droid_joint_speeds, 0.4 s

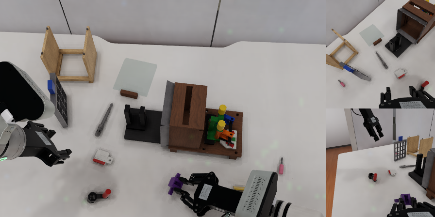R joints 12 104 -140 -68 -43 -27 63, 282 18 53, 36 82 -45, 91 -40 0, 19. L joints -18 -57 120 114 -67 -54 2, 327 263 160, 34 -20 -92, -71 -70 -11, 46. Camera 94 51 776, 46 2 -89, 4 -100 0

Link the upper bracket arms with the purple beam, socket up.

[0.56, -0.79, -0.46, -0.63, 0.01, 0.43, 0.82, 0.91, -0.38, -0.17, 0.22, -0.06, 0.17, -0.28, 0.04, 0.25]
